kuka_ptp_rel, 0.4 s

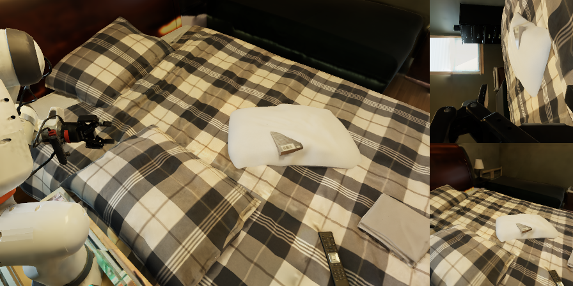R joints 48 34 27 -126 -72 78 71, 335 294 542, 73 -66 -16, -14 8 -99, 87. Camera 117 -393 1230, 48 42 -77, 66 -75 0

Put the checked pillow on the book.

PTP_REL {A1 4.22, A2 3.70, A3 1.21, A4 4.36, A5 3.48, A6 -3.65, A7 1.32}
GRIP(86.9)
